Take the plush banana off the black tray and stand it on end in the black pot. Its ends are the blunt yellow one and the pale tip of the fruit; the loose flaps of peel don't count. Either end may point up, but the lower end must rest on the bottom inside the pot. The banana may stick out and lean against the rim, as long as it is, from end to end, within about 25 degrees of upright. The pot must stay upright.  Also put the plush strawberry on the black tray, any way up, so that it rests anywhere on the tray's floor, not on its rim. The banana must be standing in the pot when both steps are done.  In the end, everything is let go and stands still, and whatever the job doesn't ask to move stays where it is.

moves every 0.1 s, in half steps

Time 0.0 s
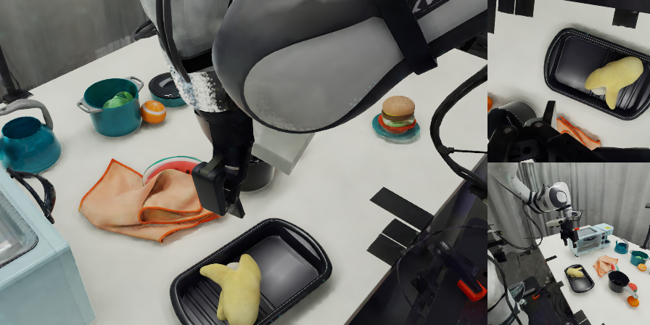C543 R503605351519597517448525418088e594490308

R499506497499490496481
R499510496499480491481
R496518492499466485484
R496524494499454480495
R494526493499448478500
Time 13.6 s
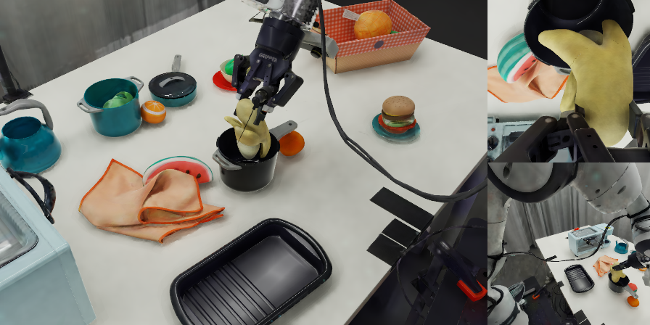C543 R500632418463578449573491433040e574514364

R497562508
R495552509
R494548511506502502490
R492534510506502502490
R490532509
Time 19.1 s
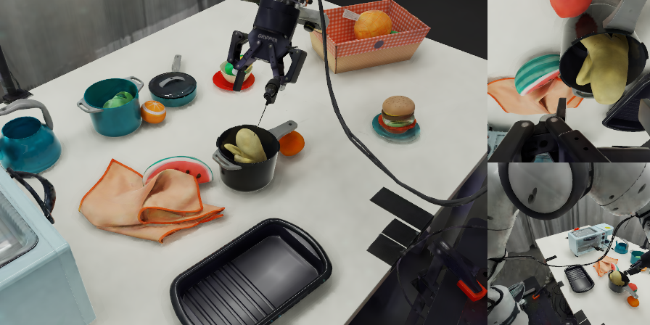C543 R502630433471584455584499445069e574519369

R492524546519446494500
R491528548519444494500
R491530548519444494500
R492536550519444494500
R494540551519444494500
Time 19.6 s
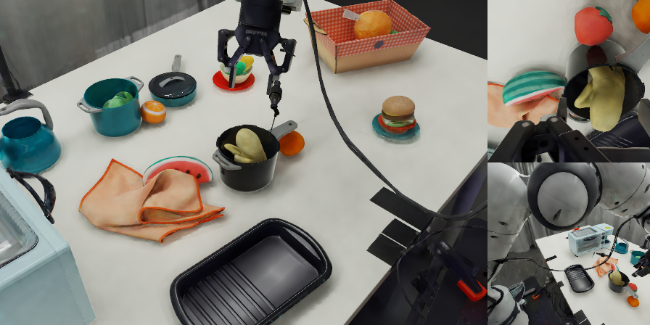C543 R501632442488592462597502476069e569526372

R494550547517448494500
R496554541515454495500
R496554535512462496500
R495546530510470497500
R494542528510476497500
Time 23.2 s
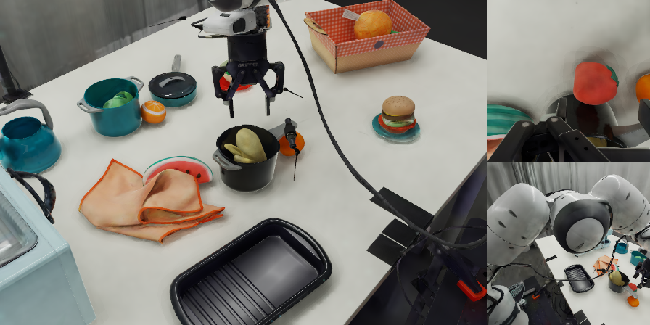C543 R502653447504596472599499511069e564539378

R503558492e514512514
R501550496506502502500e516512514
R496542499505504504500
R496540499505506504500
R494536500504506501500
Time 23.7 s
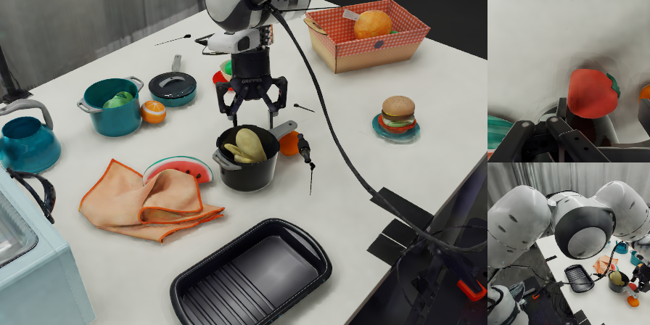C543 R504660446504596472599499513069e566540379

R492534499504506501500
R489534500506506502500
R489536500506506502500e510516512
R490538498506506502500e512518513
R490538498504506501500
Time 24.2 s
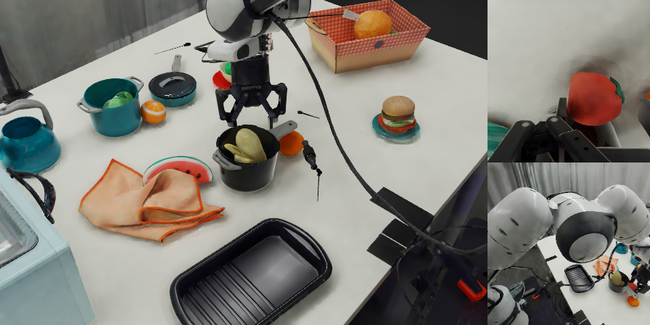C543 R504663445505596473599499514069e567542380

R491532501503508503500
R490526503503508503500
R490520505503506503500
R490518505504506501500
R490518505504506501500
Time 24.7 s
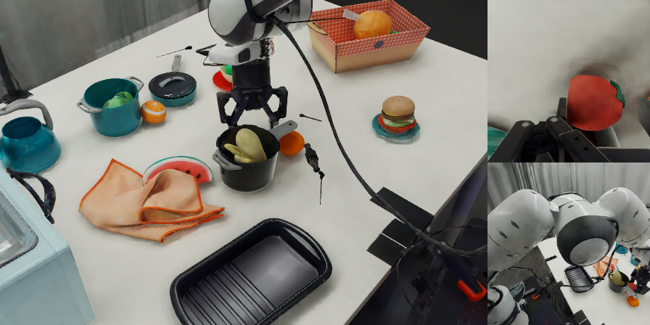C543 R504664445504596472599499513069e567543381

R488518504504506501500
R490516503504504501460
R495512502504504501460
R497506501502502501460
R500500500500500500460
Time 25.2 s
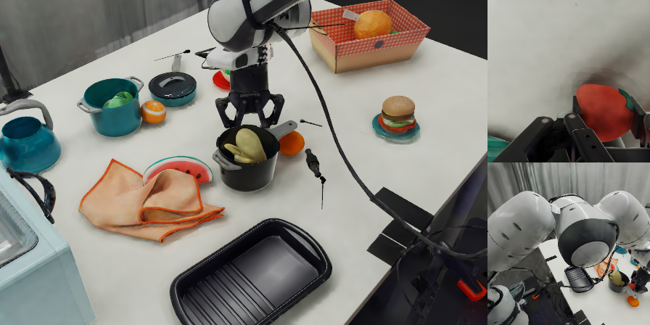C543 R502667445503596474599500510043e567544381

R501498498500500500460
R503498499500500500460
R503498499500500500460
R503498499500500500460
hold
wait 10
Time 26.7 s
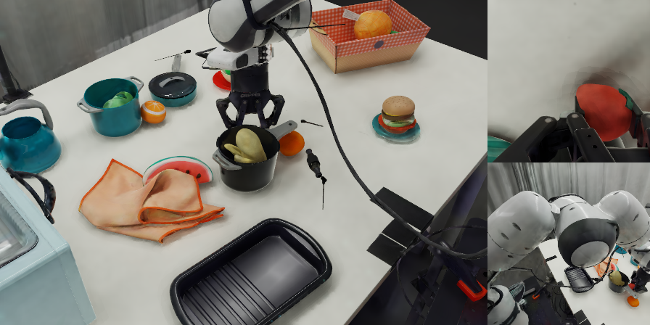C543 R503667445503596474599500510041e567543381

hold
hold
R499470508
R496444516
R496402522
R497370525
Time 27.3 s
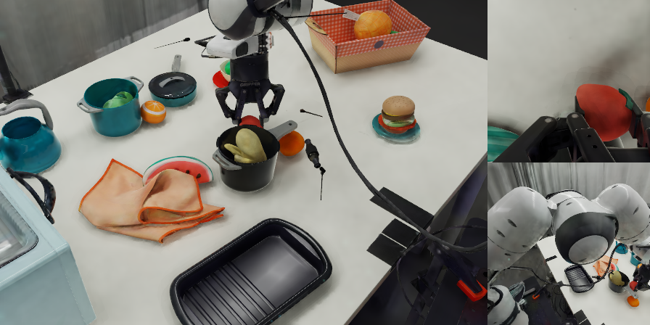C543 R502661447502597476599500510041e568541381

R501350504
R502346484
R506366438494500500490e537408458
R509388399494502500490e544394444
R517426378492502499490
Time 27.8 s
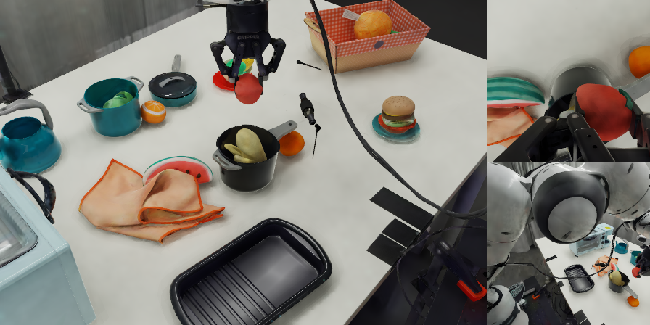C543 R501635445502597476599501511041e572527375

R526454377494500498490
R526472382
R518486417
R517490419
R513490417
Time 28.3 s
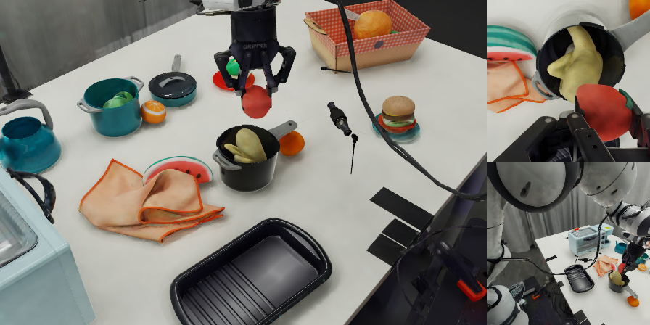C543 R505629425504597475599499513041e577513364

R510488408499506504490
R506488430
R507490428
R509494424
R509498412
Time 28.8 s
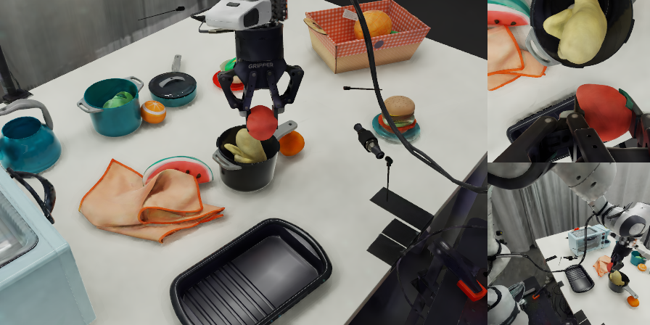C543 R507630410504597474599499512041e579506356

R505496434
R506500432
R505504429
R504510419
R501504439
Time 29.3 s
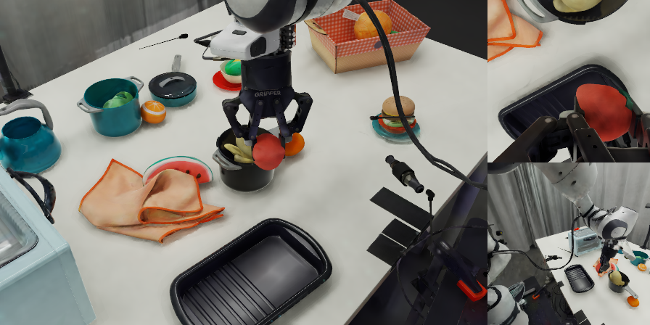C543 R509633395505596474599499512041e580501348

R499508438
R497514437
R497522427
R495514445
R495520445
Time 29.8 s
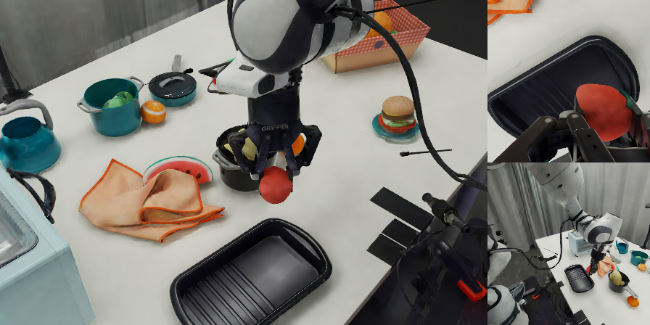C543 R511638383504596474599499512041e581498344

R491520448
R490522447
R486520450
R483512464
R482506474
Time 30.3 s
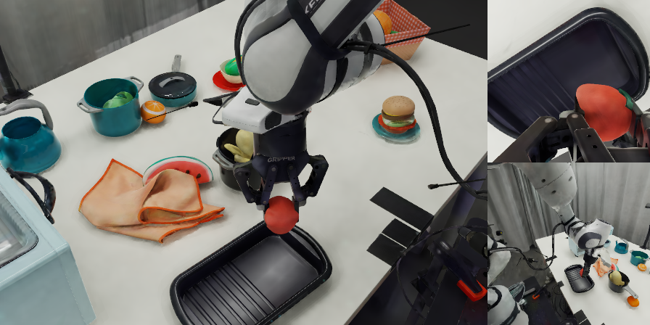C543 R513645373504596474599499512041e580498342

R482504480
R481502482
R478500484
R478500485
R478500485
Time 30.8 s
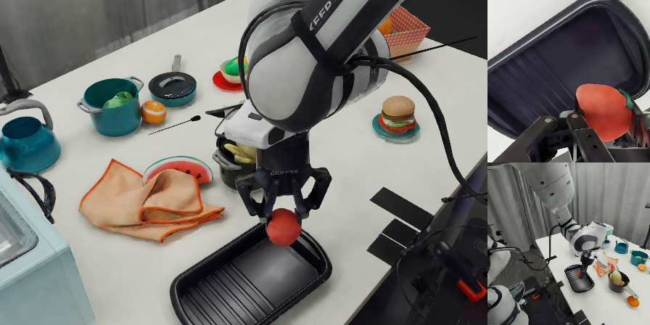C543 R514647369504597474599499512041e579498342

R477500487
R477500487
R475496493
R474494497
R472492500
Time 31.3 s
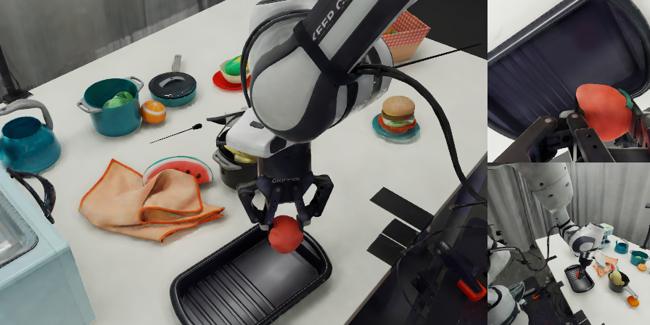C543 R515648367504597475599498512041e579498341

R472490500
R472490500
R476492502
R482492504
R490496505
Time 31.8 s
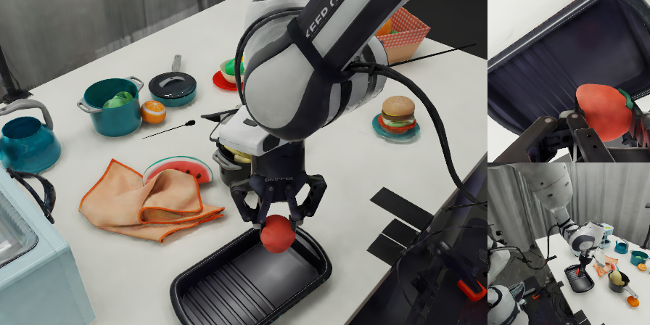C543 R511647367502597475599501510041e579498341

R498498506
R503500503
R504502501
R504502499
hold
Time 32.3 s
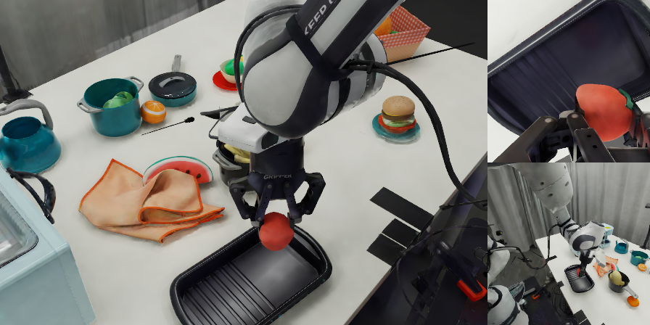C543 R511647368502597475600501510041e578498341

hold
hold
R501522498
R503542499
R501562498
R497572501
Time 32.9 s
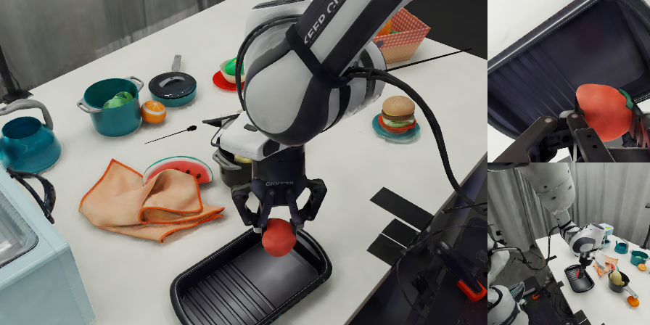C543 R512651367503596474599500510041e577500344

R494570504
R490562505
R487552506
R486542508
R486532508
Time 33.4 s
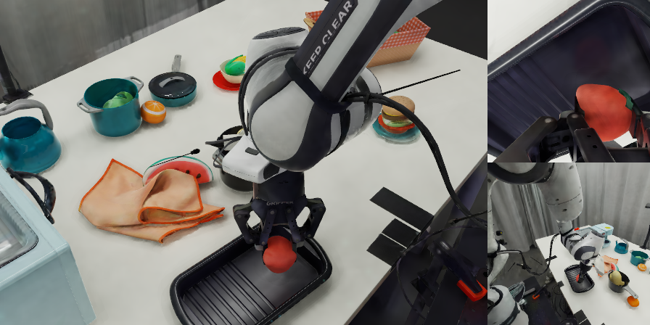C543 R513660366503596472600499510041e574504351

R488528509
R488526509
R489528507
R489530507
R490526505
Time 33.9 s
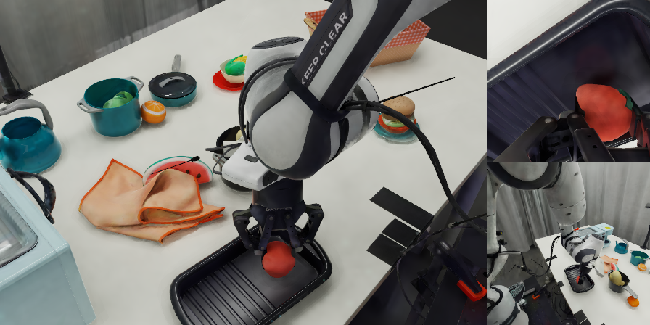C543 R513663366504596473600499510041e573507354

R490520505
R489514507
R489510507
R491508507
R492508504
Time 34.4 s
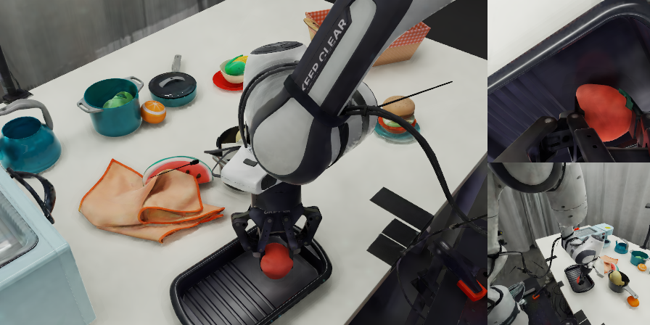C543 R512665367503596473600500510041e572508355

R495506502
R497504501
hold
hold
hold
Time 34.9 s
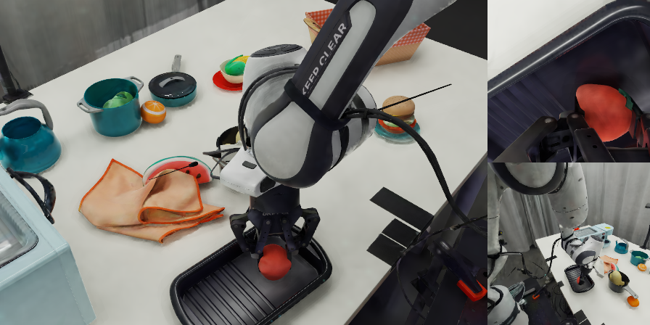C543 R511666367502597474599500510041e572508356

R502498501500500500528
R502498501500500500528
R502498501501500498528
R502498501500500500521
R502498501500500500511
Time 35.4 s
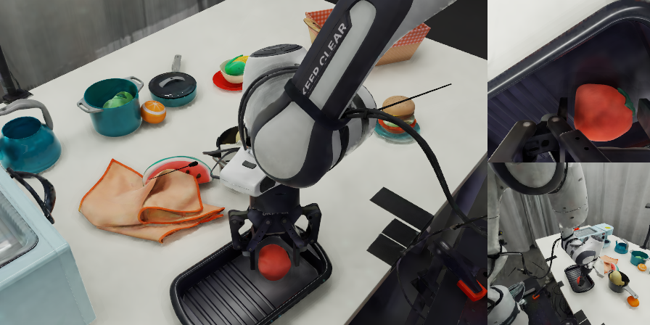C543 R511666367502597474599500510067e572508356

hold
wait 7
R501468509
R500438517
R499392527
R500356530
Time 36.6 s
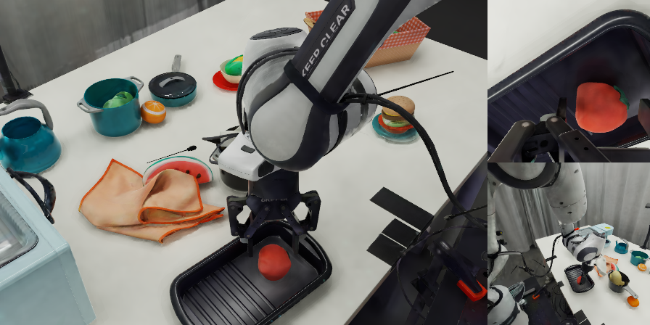C543 R510659371502597475600501508069e574505352

R500352528
R504362523
R508408507498494499500
R508448495496494499500
R507478488494494500500
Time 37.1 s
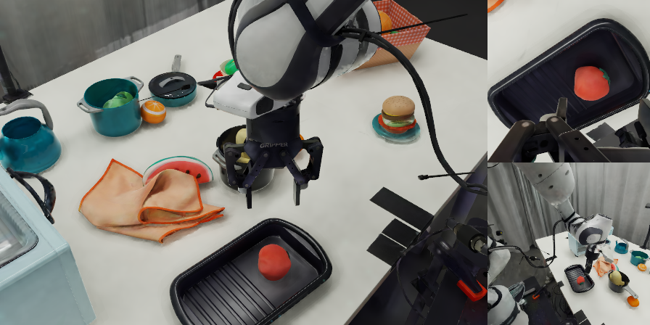C543 R510640376503597477600499509069e580497339

R504494484492496499500
R504498484491496501500
R501496485493496502500
R500496489495498502500
R500498494
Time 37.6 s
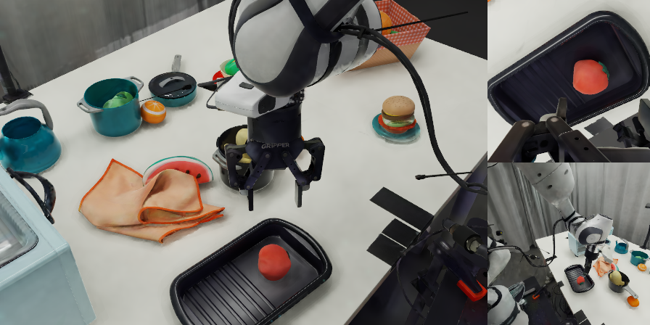C543 R510639375503597474599500510069e580497339

R499498496
hold
hold
hold
hold
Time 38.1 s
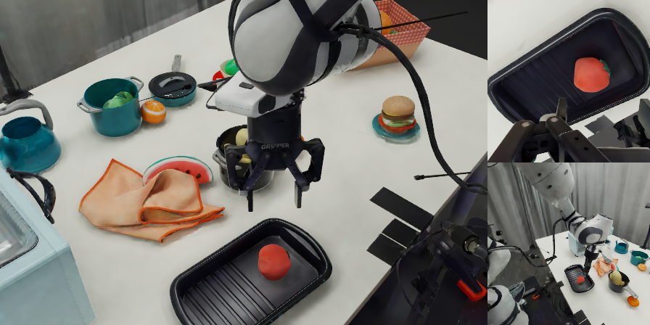C543 R510639374502596474599500510069e580497339

hold
hold
hold
hold
hold
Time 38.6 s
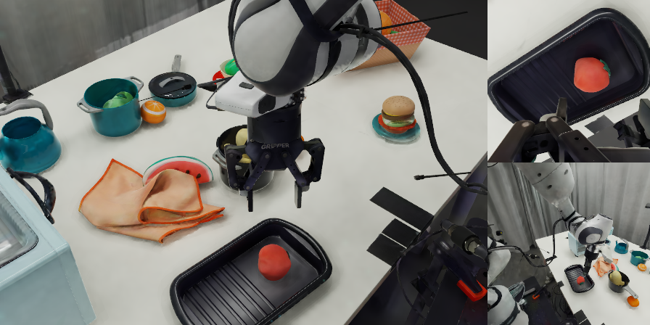C543 R510639374502596474599500510069e580497339

hold
hold
hold
hold
hold
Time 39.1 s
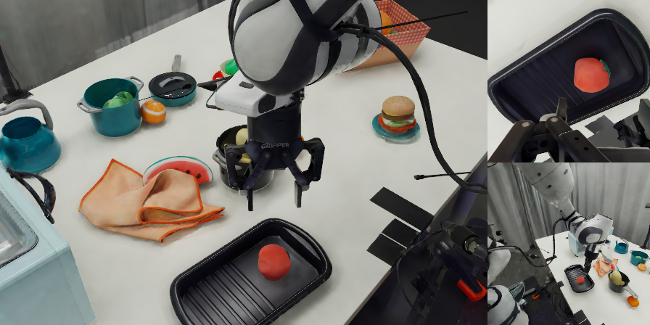C543 R510639374502597474599500510069e580496339

done
